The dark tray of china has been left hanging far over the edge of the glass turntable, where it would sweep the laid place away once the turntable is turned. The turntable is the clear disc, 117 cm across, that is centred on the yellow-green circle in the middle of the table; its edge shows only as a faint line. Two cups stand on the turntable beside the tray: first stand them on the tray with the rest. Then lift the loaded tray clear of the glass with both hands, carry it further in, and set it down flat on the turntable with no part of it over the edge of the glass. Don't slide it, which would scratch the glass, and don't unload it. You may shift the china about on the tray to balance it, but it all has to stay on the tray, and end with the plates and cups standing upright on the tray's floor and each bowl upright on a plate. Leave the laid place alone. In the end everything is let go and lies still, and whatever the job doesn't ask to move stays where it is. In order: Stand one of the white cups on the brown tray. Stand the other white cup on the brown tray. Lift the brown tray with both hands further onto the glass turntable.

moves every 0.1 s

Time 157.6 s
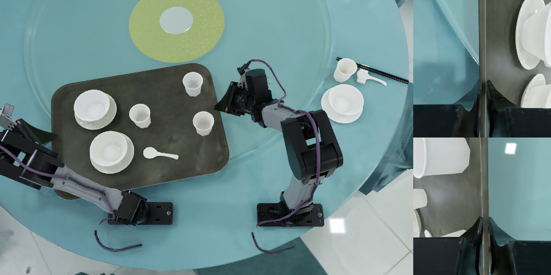C570 R504749369433560544569572509007 L370741346539558572571432516006

R500431521513497504494 L503446517510499499494
R501430524515497505494 L505447519511498499494
R501435522515497506494 L505450518511498500494
R500439520516497506494 L504452516511498500494
R498441519516497507494 L502453514512498501494
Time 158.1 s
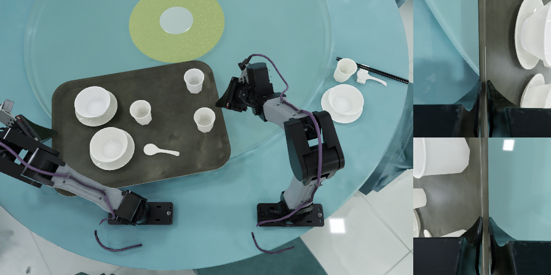C570 R505746370434562542570571508007 L371739347540558571570431517006

R496441518517497507494 L500453512512498501494
R496441518517497507494 L500454512512498501494
R496441518517497507494 L500453512512498501494
R496440519517497507494 L500453512512498501494
R496441519517497507494 L500453512512498501494
R496428519518497507494 L500445513513498501494
R496428519518497507494 L500445513513498501494
R496429519518497507494 L500448513513498501494
R496421520518497507494 L501447513513498501494
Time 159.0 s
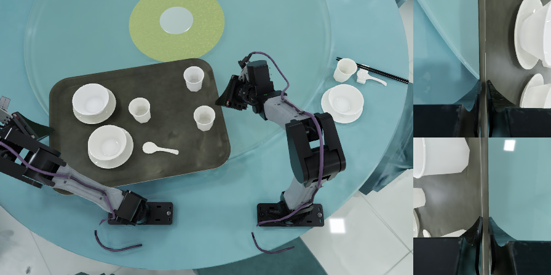C570 R505744370433561542570571508007 L371734348540558571571431517006

R497426519518497506494 L501453512512498501494
R497430518517498506494 L501457512512499500494
R499427518518498507494 L502455513512499501494
R499430518517498507494 L502458513512499501494
R500424519517498507494 L503455515512499501494
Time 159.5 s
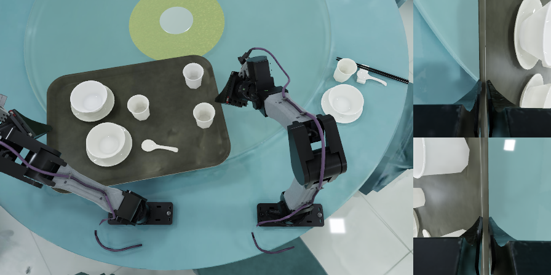C570 R504740371433562541570570508007 L371730348540558571570431517006

R500427519518498507494 L504457514512499501494
R500429518518498507494 L503459514512499501494
R503430521518498507494 L506460518512499501494
R506429525517498507494 L509460523511499501494
R505430524518498507494 L508460522512499501494
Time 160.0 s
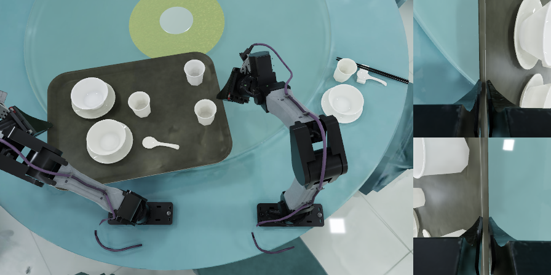C570 R506736373434562542571570508007 L372728351540558571570430517006

R509433530518499507494 L512462529512500502494
R511438535518499507494 L514466534512500502494
R515440542517499507494 L518470541511500501494
R519444547516498507494 L521472546511500501494
R520447548515498507494 L522475547511500501494
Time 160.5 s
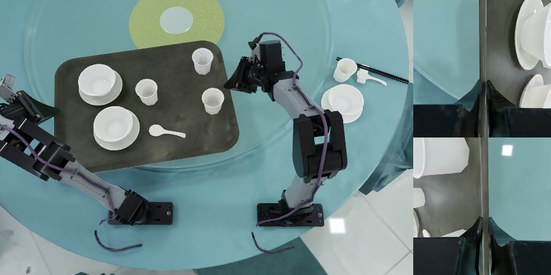C570 R512733380435562544571570507007 L377725360541557571570431515006

R520448547515498507494 L522476546510500500494
R519447545515499507494 L522475545510500500494
R519447545515499507494 L521473546510500501494
R519446545515499507494 L521473545510500501494
R519446545515498507494 L522472545510500500494
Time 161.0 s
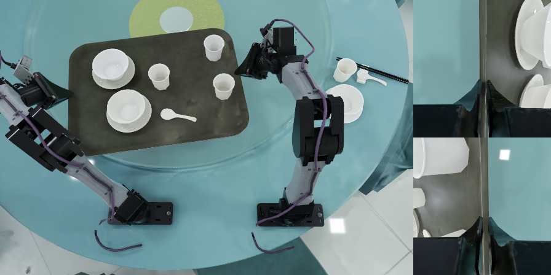C570 R522734394436562545571570506007 L387726377543557570571431514006

R519446544514498507494 L522472545509500500494
R519446543514499506494 L522473545509500500494
R519446541514499506494 L521473544509501500494
R517446539514499506494 L519473544509501500494
R514447535514498506494 L516474540510501500494
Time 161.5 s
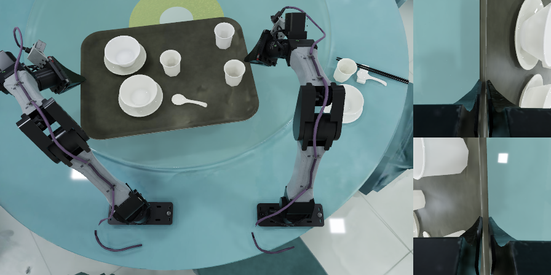C570 R529734405437562546571570504007 L394725388543558569571431515006

R510448531515498506494 L513477538510501500494
R506453525515498506494 L509485532510502499494
R503458520514497506494 L505490528510502499494
R500463518514497505493 L502496525510502499495
R498467518515497505493 L500502523511502499495
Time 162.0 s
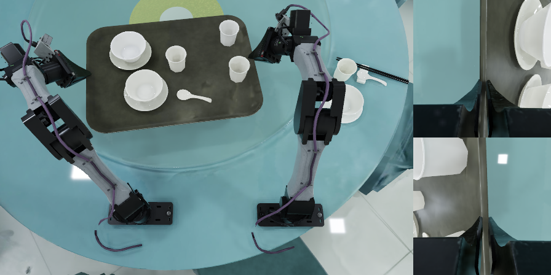C570 R533737409437562547571571502007 L398725394542559568571431516006

R497469518516497505493 L499506523511502499495
R497473517516497505493 L499509521511502500495
R497477516515497505493 L499512521511502500495
R497479515515497505493 L499514520511502499495
R498480515514497505493 L499515519510502499495
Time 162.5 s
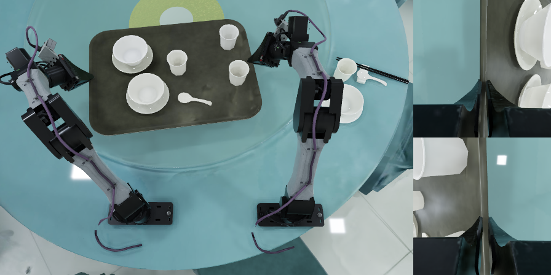C570 R533744410437561547571571503007 L398732394542559569571431516006

R498480514513497505493 L499514517509502499495
R498480513513497505493 L499513516508502499495
R497480512512497505493 L499513514507502499495
R497481511511497505493 L499514513507502499495
R498485510510497504493 L499516512506502500495
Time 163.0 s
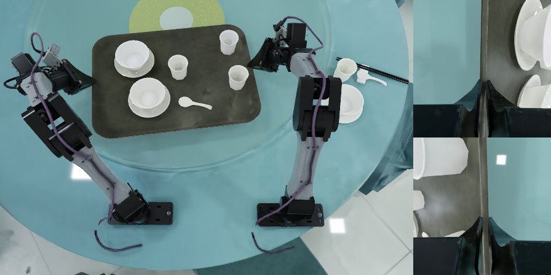C570 R534749409437561547571571503007 L398738394542559568570431516006

R498484510509497504494 L500514512506502499495
R498488509508497504493 L500516510505502499495
R499492508507497504494 L500516509505502499495
R499495507506498504494 L501517508504502499494
R500494507506498503494 L501516508503502499494
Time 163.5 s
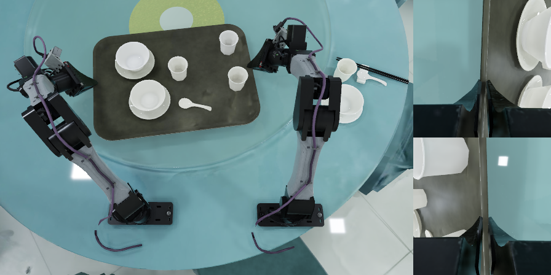C570 R533750409435559548569572505007 L398741394542559569571431516006

R500497507505498503494 L501516507503502499494
R500500506504499502494 L501516507503502499494
R500503506504499502494 L501517507503502499494
R500506506504499502494 L501518507503502499494
R500509506503499501495 L502519507503502499494
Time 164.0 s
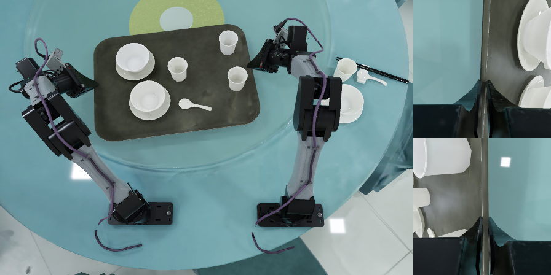C570 R533750409433557548568573506006 L398744394542559569571431516006

R500509506 L502516507503502499494
R501509506 L502513507503502499494
R501509506 L502511507503502499494
R501509506 L502511507503502499494
R501509506 L502511507503502499494
R501509506 L502511507503502499494
R501509506 L502510507503502499494
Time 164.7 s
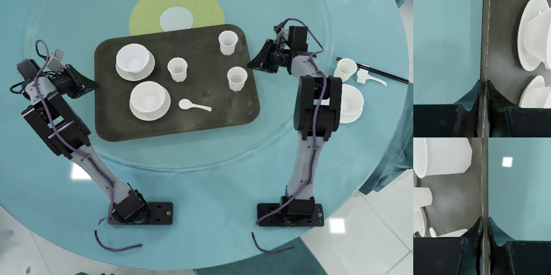C570 R533750409433556548567574507006 L398745394543558569570431515006

R501509506 L502510507503502499494
R501509506 L501510506
R501509506 L501510506
R501509506 L502510506
R501509506 L502510506
R501509506 L501510506
R502506506503500499526 L500508506501501501525
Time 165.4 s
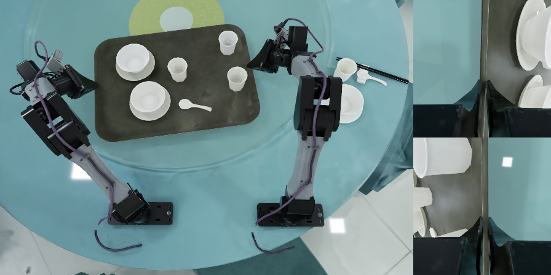C570 R533750409433556548567574507008 L398745394544557570569429514008

R503503506503500499526 L499506506501501501525
R503500505502500499521 L498505505501501502520
R504499502 L493506502498499503500
R510497502 L484505500497498503500
R515493502 L479503499496498503500
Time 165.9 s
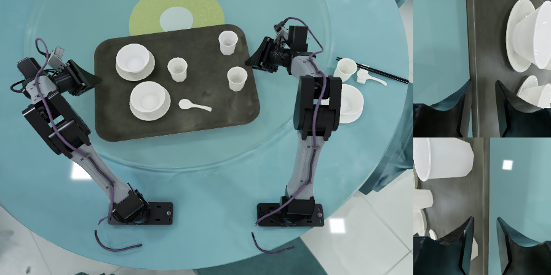C570 R533750411433555549566574508030 L400742396547553571569428509030

R519489502 L475500497496498503500
R522486503 L476500493496498502500
R525481502 L475497490495498501500
R524476500 L476496488493498501500
R521469494499497500540 L477492483491498500540
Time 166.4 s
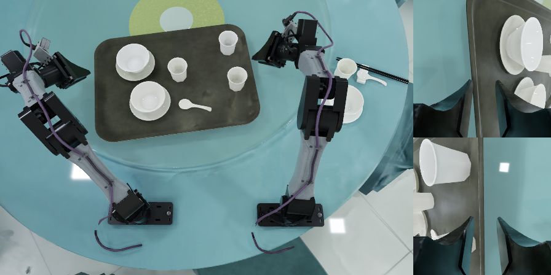C570 R540745413435556551568573507038 L391733399545551574571430505038

R518462488499497501540 L479488477490498500540
R514455475499496502540 L482485464490499499540
R510446464500496502518 L485483455490499499517
R507440464503496501512 L490488454490499499511
R503442466504496501500 L493485458491499500500
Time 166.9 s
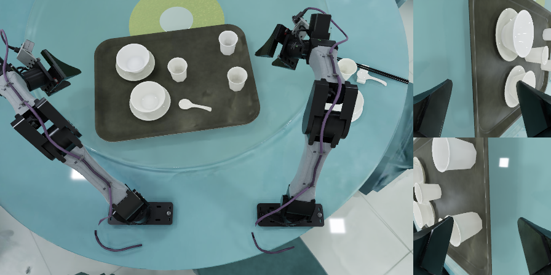C570 R545734407435558550569572505087 L385726390545552572569428509086

R501459475504496502500 L497484471494500502500
R500477481501496502500 L498485480496501503500
R500488485499497502500 L498489485496500504500
R501488488500497502500 L497493486496500504500
R501487489501497502500 L497495487496499504500
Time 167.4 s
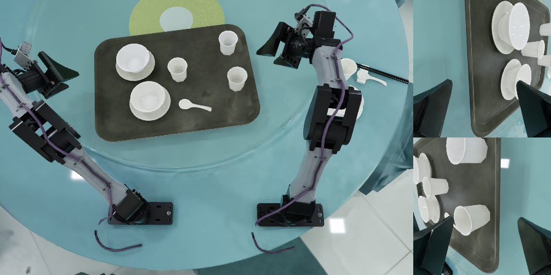C570 R545729404435557549569572507087 L386723387547552571568427509086

R501486490501497502500 L497495487496499504500
R501486490501498502500 L496495487496499504500
R502486490501498502500 L496495487496499504500
R501486491501498502500 L496496487495499504500
R502485491502498502500 L496496487495499503500
R502485491502498502500 L496496487495499503500
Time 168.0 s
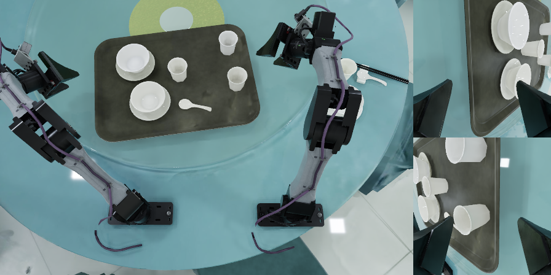C570 R545730404435558549569572506087 L386723387547552571568427509086

R502485491502498502500 L496496488496499504500
R502484492502498502500 L495496489496499504500
R502483492502498502500 L495496488496499504500
R501484493502498501500 L495496488496499504500
R500484493502497501500 L495496488496499504500
